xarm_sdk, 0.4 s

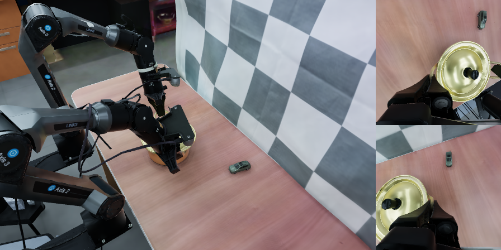R 224 -109 92, 50 4 -87, -22 -96 -16, 8. L 273 82 87, 8 -29 -95, -29 -92 26, 6. Camera -15 -541 645, 40 63 -67, 85 -53 0
right.set_servo_cartesian([224.3, -109.5, 91.7, -169.3, -28.0, -17.8])
right.set_gripper_position(74)
left.set_servo_cartesian([272.9, 81.9, 87.4, 164.9, -8.8, -14.9])
left.set_gripper_position(54)

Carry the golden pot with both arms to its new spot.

right.set_servo_cartesian([227.3, -112.1, 90.4, -169.5, -28.6, -18.4])
right.set_gripper_position(0)
left.set_servo_cartesian([272.0, 80.7, 85.4, 164.8, -8.9, -13.8])
left.set_gripper_position(0)
